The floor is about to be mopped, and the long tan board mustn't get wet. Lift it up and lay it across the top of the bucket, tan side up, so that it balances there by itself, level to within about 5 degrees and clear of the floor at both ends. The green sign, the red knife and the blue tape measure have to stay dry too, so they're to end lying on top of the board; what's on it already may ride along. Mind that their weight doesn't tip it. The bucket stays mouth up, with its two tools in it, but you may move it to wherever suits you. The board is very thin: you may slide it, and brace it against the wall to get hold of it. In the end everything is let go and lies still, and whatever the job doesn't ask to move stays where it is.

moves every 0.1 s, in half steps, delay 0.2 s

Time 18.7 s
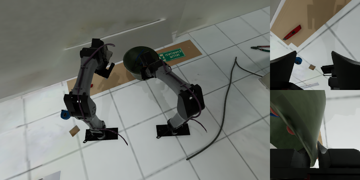C562 R506699383492588546517547413013 L440684373494594532592518464087

R500490502
R500490500
R500492498
R500492498
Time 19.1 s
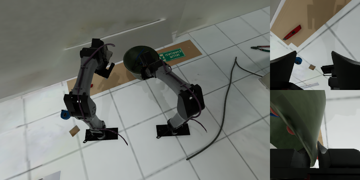C562 R507699384493588547517548414013 L440684373494594532592518464087

R500492498
R500494498
hold
hold
hold
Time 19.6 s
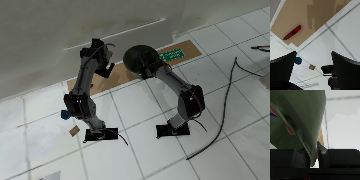C562 R507698384492587548516549414013 L440684373494594532592518464087

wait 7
R517504487
R532504478498498500490
R555506460498494500490
R572514447496492498490
R555522454494490498490
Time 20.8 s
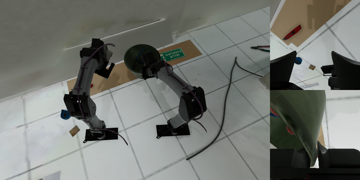C562 R512695382491586551514552416013 L440684373494594532592518464087

R549526451492488497490 L510512507498506504500
R548530443490484499490 L517526513495514508500
R534532446488482501490 L515528511495514508500
R540528445488482499490 L521550513487522515500
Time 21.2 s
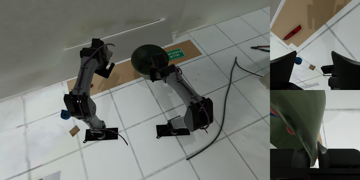C562 R522694377493585553515553417013 L441684374494594534591519463087

R542528443490480501490 L527574516483528521500
R532528448488482503490 L521576511481526521500
R534530444488480503490 L520582505476528522500
R534530444488478505490 L521582509480530525500
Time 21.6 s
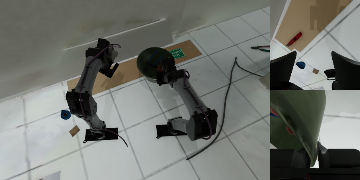C562 R532694370494585552517553417013 L447689378493594534585523452087

R522530447487478507490 L520574507483526521500
R524530446487478507490 L520582503478528525500
R526528444489476511490 L522584507480532527500
R512528449489474513490 L518576503482526523500
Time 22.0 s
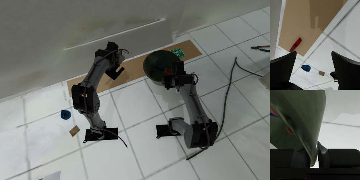C562 R542694365496585552519552417013 L451696381490594531576528441087

R514532447489472513490 L520584499480530525500
R514534447489470517490 L522588504480532529500
R493532455491470519490 L516576499482528525500
R474544468493472520490 L518584495480530527500
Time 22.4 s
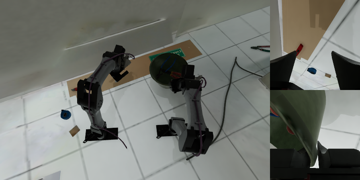C562 R553695358498586551521550416013 L457704384486594531563532430087

R459552481494472524490 L520586499482532527500
R451544485494474528490 L514574497482526525500
R451550487492478530490 L515586489480530527500
R453556491494482530490 L518588495482534529500
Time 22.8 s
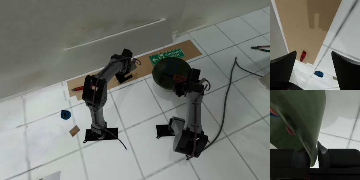C562 R557700355499587550526548416013 L462713386482594529549534420087

R450546493494482530490 L513576491484528525500
R449534486492484530540 L499560482485518521500
R449528484490482529540 L485536483489508515500
R452538475482484529532 L485528487491504511500
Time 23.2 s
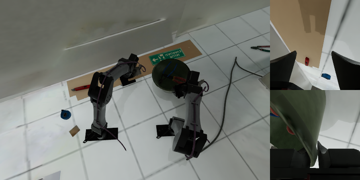C562 R556701358498583556528555421037 L466721387478593528535534413087

R456556467472486528505 L487530485489502509500
R462560467470488524500 L487530485489502509500
R468556468473490520500 L489528485491502507500
R476548474477492516500 L491520489494502506500
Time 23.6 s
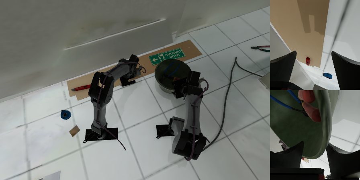C562 R554701358492582556527556422055 L466722387477593527534534412087

R483532481485494511500 L496508496
R493498479494496506500
R502472472
R510444469
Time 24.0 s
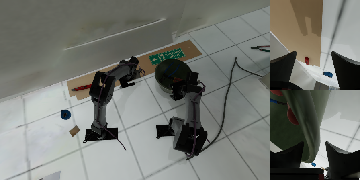C562 R551706355484586548526551418056 L464724385475593525532532411087

R512424473506496496500
R511418485512494495500
R508438497512494495500
R508448499510494495500
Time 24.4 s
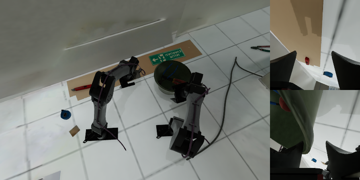C562 R552699347483588544523547415056 L464724385475593525532532411087

R508452497508496495500
R510450497508498495500
R510454499508498495500
R510458501508498495500
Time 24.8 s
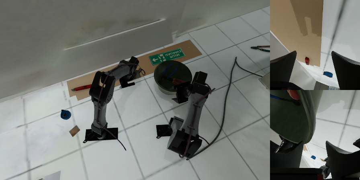C562 R552694345482588544525548416056 L464724386475593525532532411087

R510462501508500495500
R510464501508500495500
R508464501508500495500
R508464501508500495500
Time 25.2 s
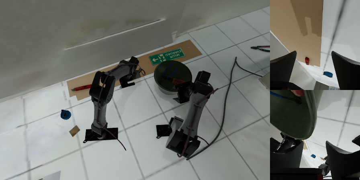C562 R553691344482588544525548416056 L464724386475593525532532411087

R508470503508500495500
R508474507508500495500
R506478506506500494500
R506478506506500494500
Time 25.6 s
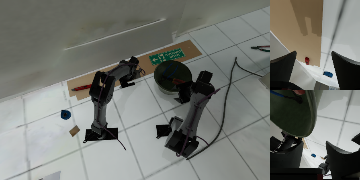C562 R553689343482587545525548416056 L464724386475593525532532411087

R506478506506500494500
R506480506506500494500
R504484504504500496500
R502492502
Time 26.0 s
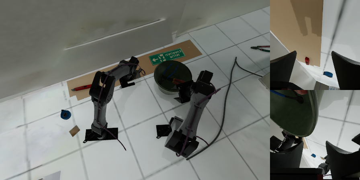C562 R554687344483587547526550417056 L464724386475593525532532411087

R502496500
hold
hold
hold
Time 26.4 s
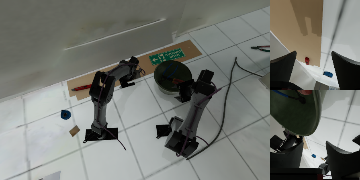C562 R554686344483586548526550418056 L464724386475593525532532411087

L500510502
L498518504
L496530504
L494530504
L494528506
L494516504
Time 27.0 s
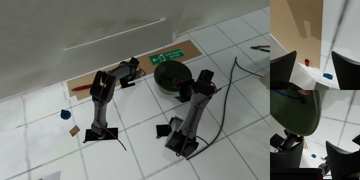C562 R554686344483586548526550418056 L465728386475593526532533411087

L494514504
L494512504
L494516504
L492518503
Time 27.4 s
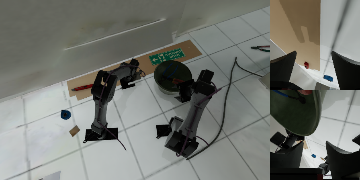C562 R554686344483586548526550418056 L465731387475593526531533411087

L490522505
L490522503
L490524501
L490524499
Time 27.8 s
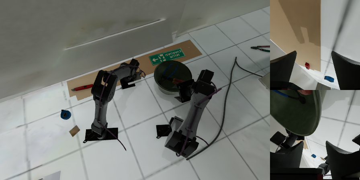C562 R554686344483586548526550418056 L465731388475593527530534411087

L490524499496496500500
L490524497496496500500
L490524497496494500500
L492524497494494500500
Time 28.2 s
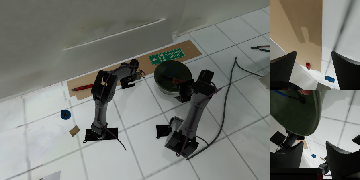C562 R554686344483586548526550418056 L465731388475593528529535411087

L490524495494496500500
L490522497494496500500
L490522495494496500500
L492522495494496500500
L490524495494496500500
L490524495494496500500
L490522495494496500500
L485516507494496500500
L481508519494496500500
L476508534494494500500
L471508546496496498500
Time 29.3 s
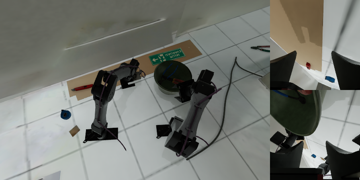C562 R554686344483586548526550418056 L464731389474593527529534411087

L470508552
L472508552
L481508541
L483508539
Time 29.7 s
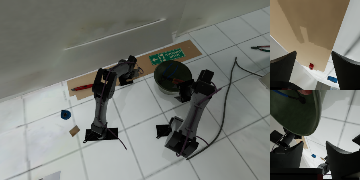C562 R554686344483586548526550418056 L461731396473593526531533411087

L481508541
L479506547
L477506547
L479506541
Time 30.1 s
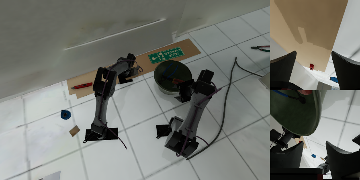C562 R554686344483586548526550418056 L460732398475594523530530410088

L479506539506496500500
L482504533508496501500
L484506527508496501500
L485506521510496501500
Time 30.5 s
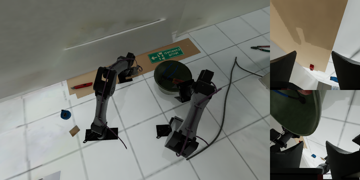C562 R554686344483586548526550418056 L460732398475595521531528409088

L487506517510496501500
L487506515508496501500
L487506515508496501500
L487508515508496503500
L487508515506498502500
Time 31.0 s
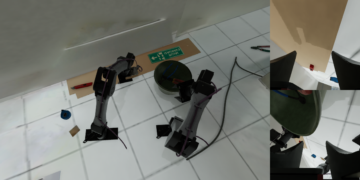C562 R554686344483586548526550418056 L460732398476595522531529409088

L487508515506496502500
L487508515506496502500
L487508515506496502500
L487508515506496502500
L487508515506496502500
L487508515506496502500
L487508515506498502500
L487508515506496502500
L487508515506496502500
L487508515506496502500
R516492523506502496493 L487508515506496502500
R533482544510502495493 L487508515506498502500
R548476563516502495500 L487508515506496502500
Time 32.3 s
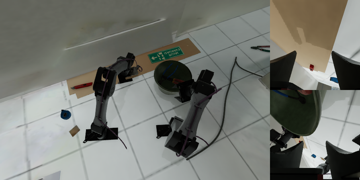C562 R554686344484586548526551418053 L460732398476594522531529409088

R551482568514502497500 L487508515506496502500
R547484567516500499500 L487508515506496502500
R529488550512498501500 L487508515506496502500
R527484550514496501500 L487508515506496502500
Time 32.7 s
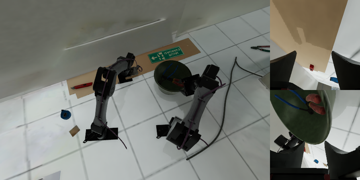C562 R564683356489583555525555421050 L460732398476594522531529409088

R534484560516494501500 L487508515506496502500
R543486571518496501500 L487508515506496502500
R528490552514494503500 L487508515506498502500
R527490552516494505500 L487508515506496502500
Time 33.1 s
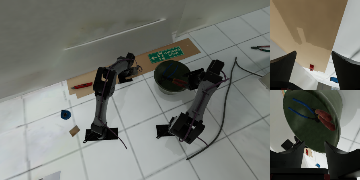C562 R571682365491579561527561425050 L460732398476594522531529409088

R532488562518494503500 L487508515506496502500
R539490573520494503500 L487508515506496502500
R525494552514494505500 L487508515506496502500
R527496552514494507500 L487508515506498502500
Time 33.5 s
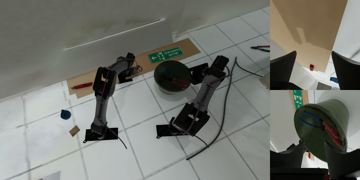C562 R578681375491574567528566430050 L460732398476594522531529409088

R532496560518492505500 L487508515506496502500
R541498573520492505500 L487508515506496502500
R525502552514492507500 L487508515506496502500
R521506552513494509500 L487508515506496502500
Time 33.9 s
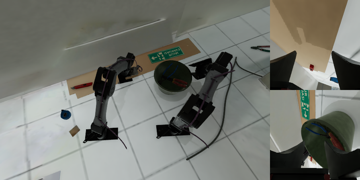C562 R585681385490569572528571436050 L460732398476594522531529409088

R526508560516494507500 L487508515506496502500
R533516572515494511500 L487508515506496502500
R521518552509496513500 L487508515506498502500
R517526549509496515500 L487508515506498502500
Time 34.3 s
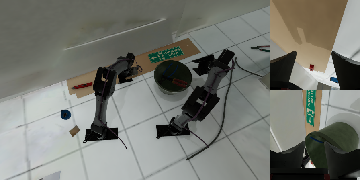C562 R591683395488563577529576442050 L460732398476594522531529409088

R518526555511496515500 L487508515506496502500
R524536566511496519500 L487508515506496502500
R513534547507496519500 L487508515506496502500
R511538545507496519500 L487508515506498502500
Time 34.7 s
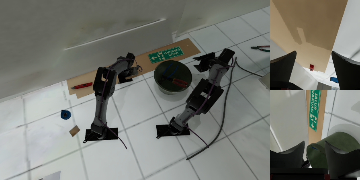C562 R596689404485559579527580446050 L460732398476594522531529409088

R515536551511496519500 L487508515506496502500
R518548561511496519500 L487508515506496502500
R507544543505496520500 L487508515506496502500
R505546542503498520500 L487508515506498502500
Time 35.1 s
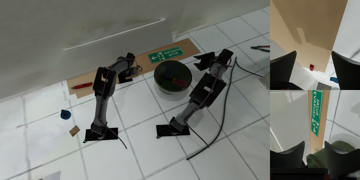C562 R601696413482554582524584451050 L460732398476594522531529409088

R507540551509498517500 L487508515506498502500
R512550559511498517500 L487508515506496502500
R503546540505498518500 L487508515506496502500
R499552540503498518500 L484504525506496502500
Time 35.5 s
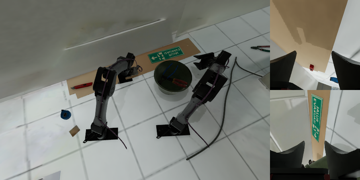C562 R605703421480549585519587454050 L460732398476594522531529409088

R501550550507498515500 L482500535506496502500
R502556560509496515500 L481498545506496502500
R491552543503496516500 L481496547508496501500
R485558541503496516500 L474486560510496501500
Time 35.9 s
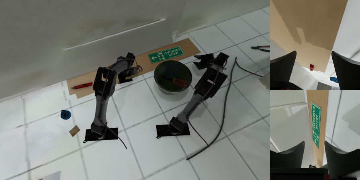C562 R609711428480545587515589457050 L460732398475595520530528409088

R489554549507496513500 L469476574512496501500
R490562559509498513500 L464464586514498501500
R485558543503498512500 L464460588520498501500
R473562540499496514500 L464442586526500504500
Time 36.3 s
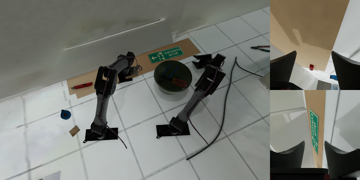C562 R611720436480540589513591462050 L460733398476596513532520407088

R469560548499496510500 L464424586530500506500
R468542552502498506500 L464410586534502508500
R465532544498498506500 L464396586536502508500
R471518536 L466382586537502511500
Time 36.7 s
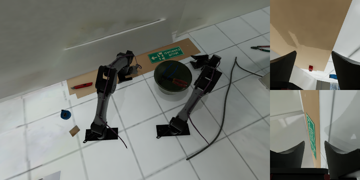C562 R609728443478539589510592462050 L460733399479597508534515407088

R480514525 L466386586539502511500
R481518521498500506500 L464386586539502511500
R481522517496500506500 L464386586539502511500
R481524513496500506500 L464390586541502511500
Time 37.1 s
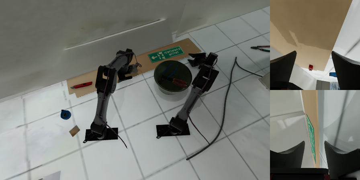C562 R607727447478538590511593464050 L460730399479598507534513407088

R479522513496498506500 L464396584541502511500
R474520526496498506500 L464400582541502511500
R469520540496498506500 L464398584541502511500
R463520548496498506500 L464402582541502511500
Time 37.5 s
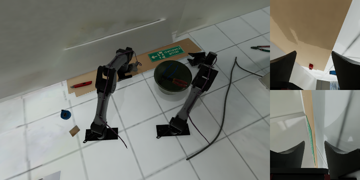C562 R606727450478538590510592463050 L460726399479598506534513407088

R461522547496498506500 L464404582541502511500
R467522540496500506500 L464408582541502511500
R476522530496500504500 L464408582541502511500
R483522517500502506490 L474424560553506514500
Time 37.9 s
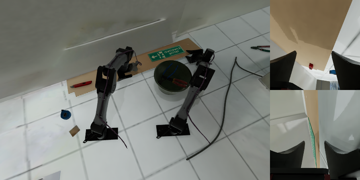C562 R603727457477538589510592463050 L460726399479598506534513407088

R487520507504500506490 L485440539567510515500
R488522501504500506494 L484434533565510516500
R484498501508498507485 L489430511561508518500
R482498499510498507485 L495448490555506518500
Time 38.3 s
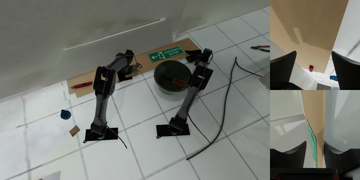C562 R603729459478537590510593464041 L461729399480595523531529409088

R482492501511498509491 L500460472551506518500
R482484499513496509483 L501478456545506517491
R480488495513496511484 L507490450543508513491
R480492495509494511490 L505490462531506510495
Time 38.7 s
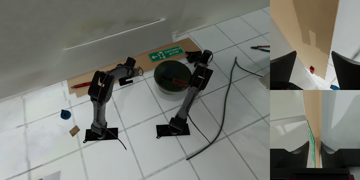C562 R604730459479532592511595470020 L462729396476583550524555420084

R481496491509494513488 L498498474528506508490
R481494489513492511488 L495504484532508508490
R481502489509494511495 L488506499534512508484
R481520487499494508500 L481506507527512510490
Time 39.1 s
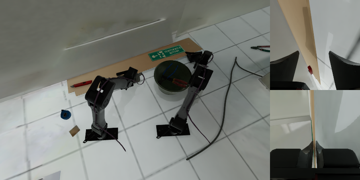C562 R603725459479522595509597479003 L463728394476564573519577439066

R481518489497494508500 L481506509517510511495
R483518491497494508500 L481504513515510513492
R481518491497494508497 L479506513513508513492
R481518491497494508497 L477504512513506513495
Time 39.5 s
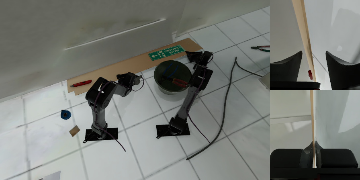C562 R603726459479521595509598480003 L463729396480552583515585450056

R485516491496494506497 L481500513513506511500
R487516491496494506497 L486500505516506507484
R486514493496494506497 L490498497518508505484
R486514493496494506497 L494496494520508505473
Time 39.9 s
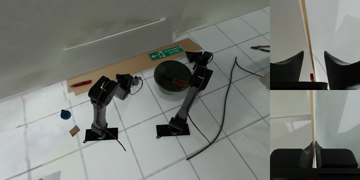C562 R603726459478521595508598481003 L461729398482541589511591460044

R488512493498494504497 L498492496520508503482
R488512495498496504497 L500492496518508503473
R490510495 L502492498518510503482
R492506499 L502498498510508505494
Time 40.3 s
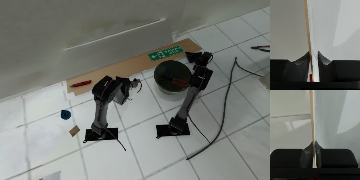C562 R602727458477521595508598480003 L460728397485527595510596474007

R496508500 L504504500502506502500
R498506502 L506502502
R498504502 L506502502
R498504502 L506502502
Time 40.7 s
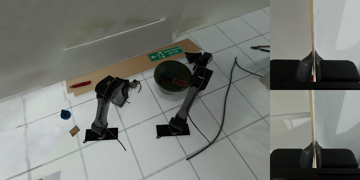C562 R602727457475521595507598481003 L460728397485522596508597479004

R498504502 L506502502
R498504502 L506500502
R498504502 L506502502
R498504502 L506500502
R498504502 L506500502
R498504502 L506500502
R498504502 L506500502
L506500500
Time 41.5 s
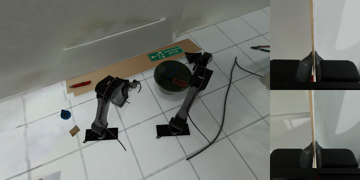C562 R602727457476521595507598480003 L459728397486522596508597479004

L508498501
L506498500
L506498502
R500484500502500502497 L506480500502502500497
R502468498506500502497 L508464497506502502497
